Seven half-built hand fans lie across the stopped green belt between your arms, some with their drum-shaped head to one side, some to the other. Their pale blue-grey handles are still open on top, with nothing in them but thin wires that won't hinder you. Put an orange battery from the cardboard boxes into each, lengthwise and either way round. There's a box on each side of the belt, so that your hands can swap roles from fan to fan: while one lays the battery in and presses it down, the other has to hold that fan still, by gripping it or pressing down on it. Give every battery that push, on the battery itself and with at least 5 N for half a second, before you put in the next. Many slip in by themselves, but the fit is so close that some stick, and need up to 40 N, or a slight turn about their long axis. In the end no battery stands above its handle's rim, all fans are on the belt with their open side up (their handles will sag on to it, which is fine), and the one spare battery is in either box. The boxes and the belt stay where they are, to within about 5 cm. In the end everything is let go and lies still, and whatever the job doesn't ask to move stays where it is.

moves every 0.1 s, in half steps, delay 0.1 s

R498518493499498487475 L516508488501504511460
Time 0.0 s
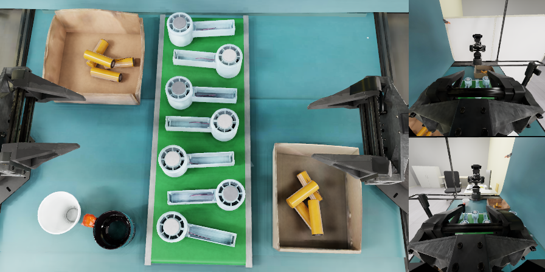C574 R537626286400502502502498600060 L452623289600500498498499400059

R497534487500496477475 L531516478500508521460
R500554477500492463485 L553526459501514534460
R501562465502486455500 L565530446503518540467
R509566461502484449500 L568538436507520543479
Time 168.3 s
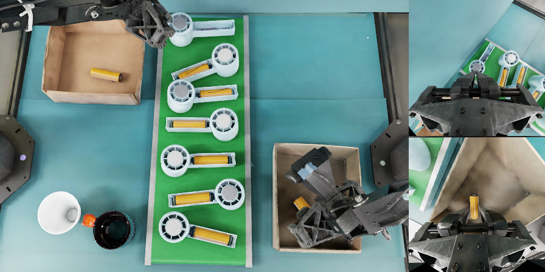C574 R550689261485599506581509557021 L478668362553576538559499419000

R490372497499494504490
R490368497499486504490
R483378516501478504490
R477392537503472505490
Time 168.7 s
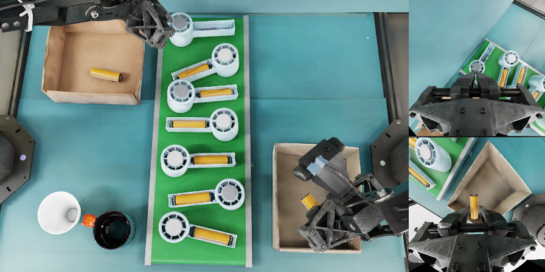C574 R550669260484599505575508566021 L478668362553576538559499419000

R463428573505480505490
R454460597505490505490
R448480612505496505490
R447484616504494507490
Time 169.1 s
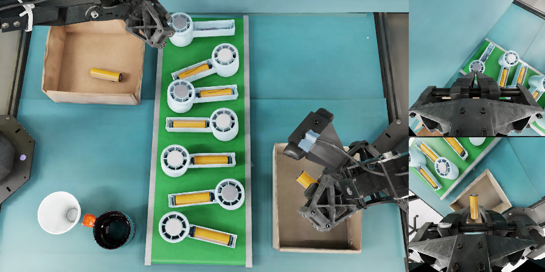C574 R544662274483598506566507574021 L478668362553576538559499419000

R447488616504492507490
R445488615504490507490
R445488615504488507490
R446488618506486508490
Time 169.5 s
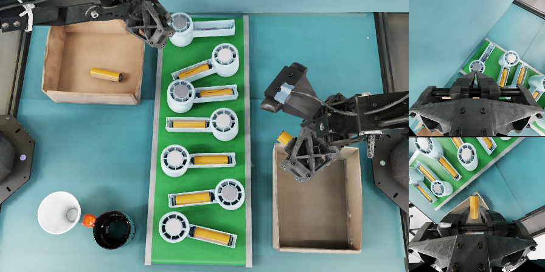C574 R537662293481598507559506581021 L478668362553576538559499419000

R446486618506484508490
R446486618506482508490
R446486620504478509490 L505504505
R446486620504476509490 L510506509502500499500
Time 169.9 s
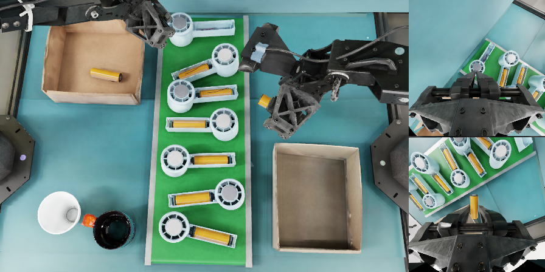C574 R530663312479598506546504589021 L478668362553576538559499419000

R447484622506476510490 L518512516503500497500
R448484620506474510490 L526514520504500495500
R447482622505470512490 L522514519504500493500
R449482623505470512490 L517514515506500493500
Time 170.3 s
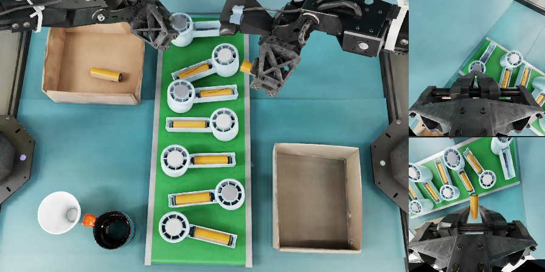C574 R521663334475597502524504597021 L481673364554575538559499419000

R452480628505470512490 L509512511504500495500
R454480628505468512490 L502516507
R457478631505466512490 L499516504
R459476632505466512490 L498518501
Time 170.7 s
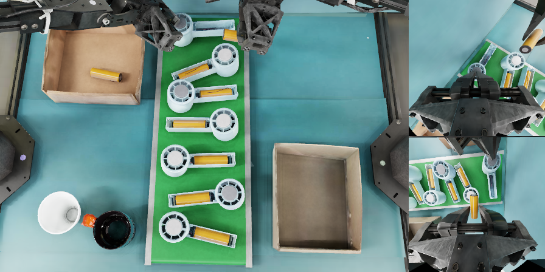C574 R514664352472596498504503600021 L482675365555574539558499419000

R470496602503480511490 L497516503
R480516571502494509490 L497516503
R481516532502498507490 L493516502
R478508506504496507490 L493514502
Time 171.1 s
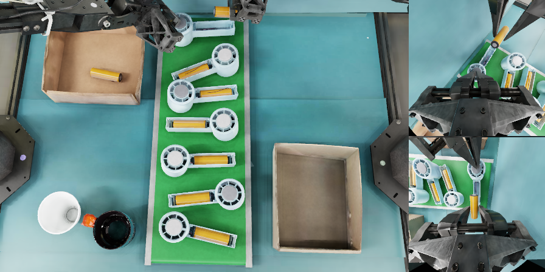C574 R511670365471596494495504600021 L482675365557572540558499419000

R482490503504498507490 L494516500
R485482500504500509490 L494516500
R491480502502500507490 L494516500
R495478503502500507490 L494516500
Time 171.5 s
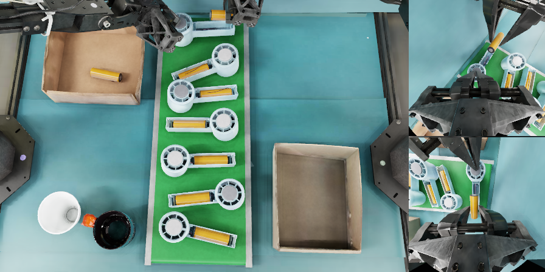C574 R509672365470595495494503600021 L482675365557572540558499419000

R495476503502500507490 L492516500
R495478503 L491516502
R497478503 L494516500
R497478503 L491516502
R495476503 L494516500
R495476505503502505490 L491516502
R495476503 L492516500
R497476503 L492516500
R495476505503500505490 L492516500
R495476505503502505490 L491516502
R495476505503502505490 L492516500
R495476503503502505490 L492516500
R495476505503500505490 L491516502
R495474505502500507490 L492514500
R493474504502502507490 L492514500
R495474505502502507490 L492516500
R495476505503502505490 L491516502
R495476505503500505490 L492516500
R495474505502502507490 L492516500
R495474505502502507490 L492514500
R495474505502502507490 L492516500
R481476507503500505490 L494516500
R466476509503500505490 L492516500
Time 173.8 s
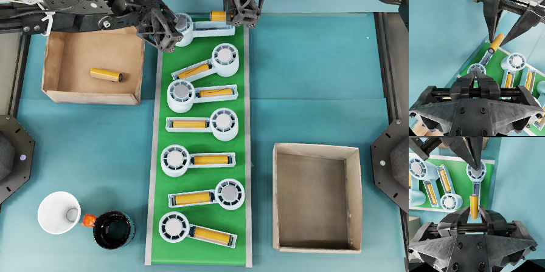C574 R509672365470595494493504600020 L482675365557572540558499419000

R456486508505500505490 L492516500
R452498507504502507490 L492516500
R465502507504502507490 L492516500
R479500509504502507490 L492516500
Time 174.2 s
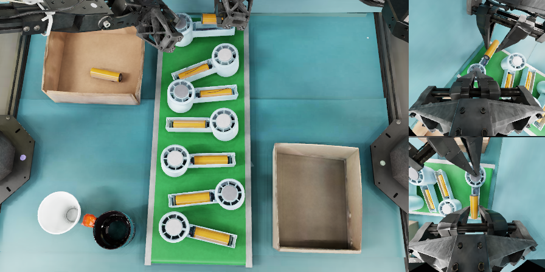C574 R504676365471596494493504600021 L482675365557572540558499419000

R487492511504502507490 L492516500
R489488509504502507490 L492516500
R492484506502502507490 L492514500
R493480504502502507490 L492516500
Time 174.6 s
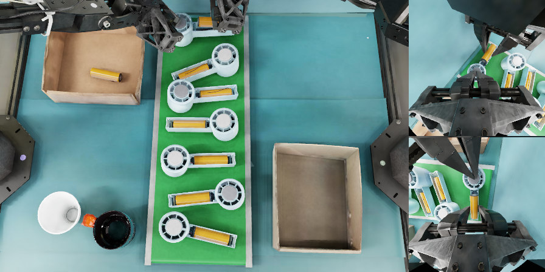C574 R503679366470595495493503600020 L482675365557572540558499419000

R493478502500500506490 L492516500
R495478503 L492516500
R497478503 L492516500
R496476505503502505490 L492516500
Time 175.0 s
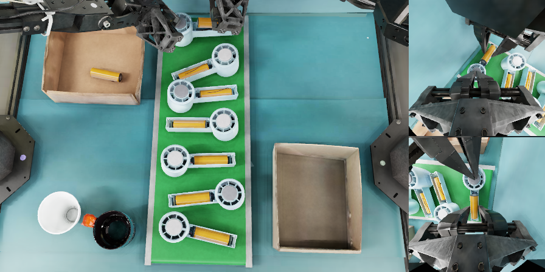C574 R502679365470595495493503600020 L482675365557572540558499419000

R496476505503502505490 L491516502
R496476505503502505490 L492516500
R496474505502502507490 L492516500
R496474505502502507490 L492516500
R496476505503502505490 L492516500
R496474505503502505490 L492514500
R496474505503502505490 L494516500
R495474505502502507490 L492516500
R495474505502502507490 L492514500
R495474505502502507490 L492516500
R495472505503502505490 L492516500
R496472505503502505490 L492516500
R496476505 L492516500
R496474505503500505490 L491516502
R496472507503500505490 L492516500
R495472505503500505490 L492514500
R495474505503502505490 L492516500
R496474507505502505490 L494516500
R496474507503500505490 L492514500
R496470507503500505514 L492516500
R496470505503502505508 L492516500
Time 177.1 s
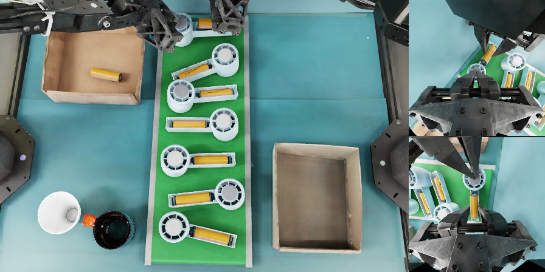C574 R503679365470595494493504600025 L482675365557572540558499419000

R494470507505502505506 L492516500
R493470509505502505500 L492516500
R493470509504500507500 L494514500
R494468507504500507500 L494514500
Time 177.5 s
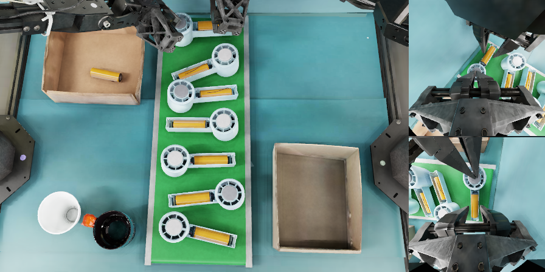C574 R503679365470595494493504600028 L482675365557572540558499419000

R492468506504502507500 L492514500
R494470507505502505500 L492516500
R494468507505502505500 L494516500
R496470507503500505500 L494514500
R495470505503500505500 L494514500
R494470507504500507500 L494514500
R493468509504502507500 L492516500
R493470509504502507500 L492516500
R494468507505502505500 L494514500
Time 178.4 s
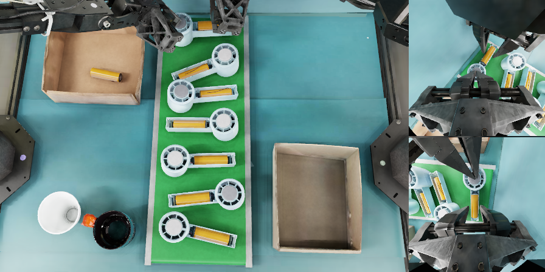C574 R503679365470595494493504600028 L482675365557572540558499419000

R496470507505500505500 L494514500
R496470507505500505500 L494514500
R494468507505500505500 L492514500
R496470507503502505500 L492516500
R494470507503500505500 L494514500
R496470507505500505500 L494514500
R493470509504500507500 L494514500
R494472507504502507500 L492514500
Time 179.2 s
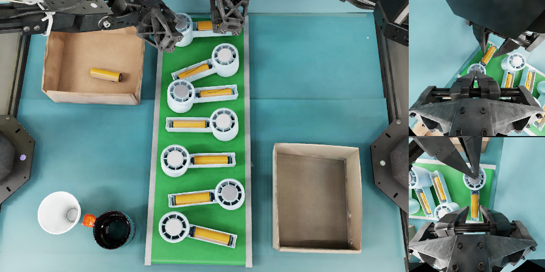C574 R503679365470595494493504600028 L482675365557572540558499419000

R494470507505502505500 L492514500
R496472505503502505500 L494514500
R496470505503500505500 L494514500
R496472505503500505500 L494514500
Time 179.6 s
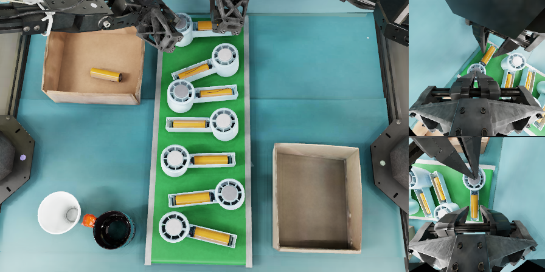C574 R503679365470595494493504600028 L482675365557572540558499419000

R496470507505500505500 L492516500
R494470507505502505500 L494514500
R494470507505502505500 L494514500
R494452507503500505494 L492514500
R494434507502500507494 L492516500
R493432509504502507489 L492516500
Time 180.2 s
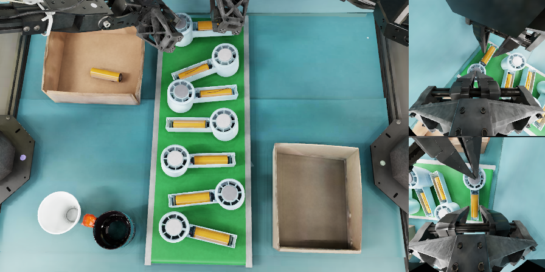C574 R503678365471595493493505600023 L482675365557572540558499419000

R493438509506502508489 L494514500
R495450509506502508489 L494514500
R493458509506500508492 L491514502
R495464511506502508494 L492516500
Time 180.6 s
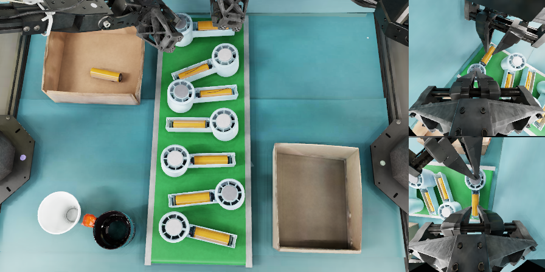C574 R503676365471595493493505600008 L482675365557572540558499419000

R495466511506502508495 L494516500
R495468509506502508500 L494514500
R496468507504502507500 L494514500
R498468506505500505500 L492516500
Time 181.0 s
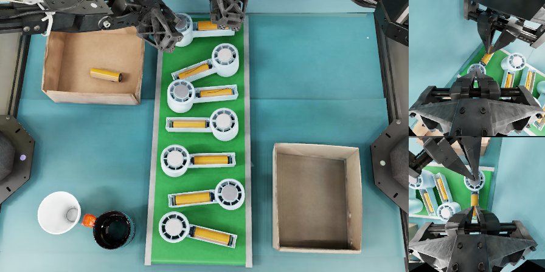C574 R502676365470595494493504600000 L482675365557572540558499419000

R498466506505500505500 L492516500
R496466505505500505500 L492516500
R496466505505500505500 L494514500
R496466505504502507500 L494514500
R496466505504502507500 L492516500
R496466505504502507500 L492516500
R497466503505500505500 L494514500
R498466506505500505500 L494514500
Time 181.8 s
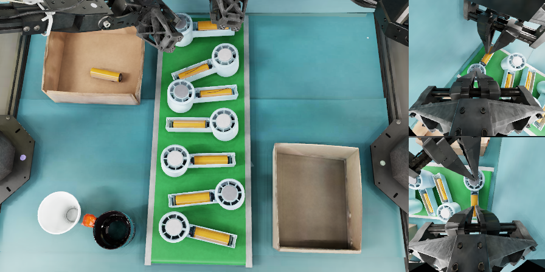C574 R502676365470595494493504600000 L482675365557572540558499419000

R498466506505500505500 L494514500
R498466506503502505500 L492514500
R496466505505502505500 L492516500
R496466505504500507500 L494514500
R496466507504500507500 L494514500
R496466505504502507500 L494514500
R498466506505502505500 L492514500
R498468506505500505500 L492514500
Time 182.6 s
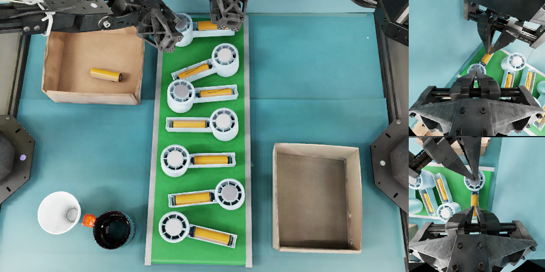C574 R502676365470595494493504600000 L482675365557572540558499419000

R498466506505500505500 L494514500
R498466506505500505500 L494514500
R498466506503502505500 L494514500
R496466505505502505500 L494514500
R498466506505500505500 L492516500
R496466505504500507500 L494514500
R496466505504500507500 L494514500
R496470507504502507500 L492516500
R494476507504500507500 L492516500
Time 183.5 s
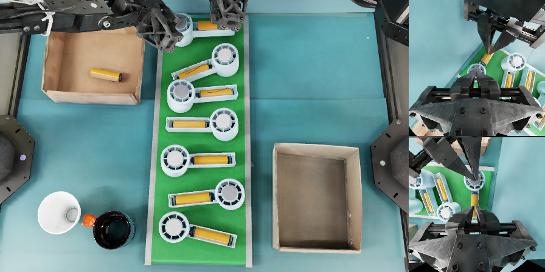C574 R502676365470595494493504600000 L482675365557572540558499419000

R496484505505500505500 L494514500
R499490504 L494514500
R503496505 L494514500
R505500505 L492516500
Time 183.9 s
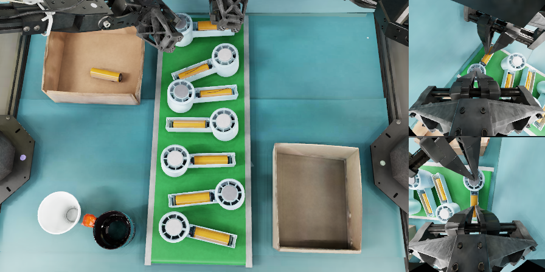C574 R502678365469595495493503600000 L482675365557572540558499419000

R505500504 L492516500
R507506504 L494514500
R509510507 L492514500
R509518505 L492516500
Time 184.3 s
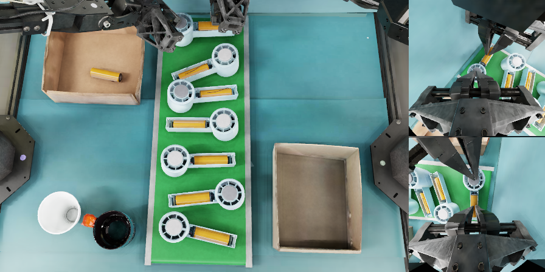C574 R503678366467594496493501600000 L483675365557571540558499419000

R511522505 L490516497
R513526504 L490518499498498506500
R509516507 L492514500
R511518505 L490514499
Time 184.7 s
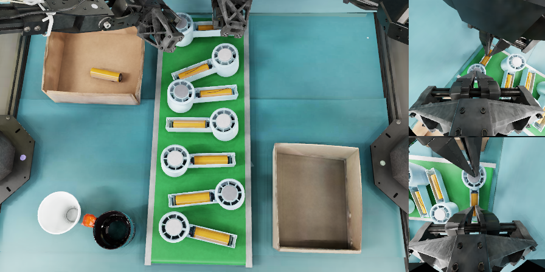C574 R504682366468595496493502600000 L483675365557571541559499419000

R509514505 L489516501496500505500
R507510504 L488518499495498505500
R506506502 L487520501495498505500
R505506504 L488520499496498505500
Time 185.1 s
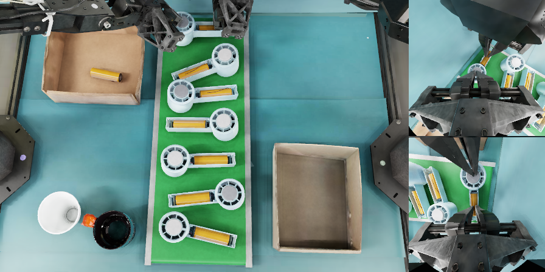C574 R504683366467594497493501600000 L483674365558571541558499419000

R506506502 L487520501496498507500
R507506504 L488520499496498507500
R506506502 L488520499496498505500
R506506502 L488520499496498505500
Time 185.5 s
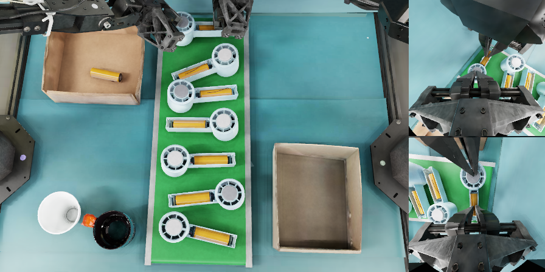C574 R504683366467594497493501600000 L483674365558571541558499419000

R506506502 L488520499496498505500
R506506502 L488520499495498505500
R506506502 L488520499495498505500
R506508502 L488520499496498505500
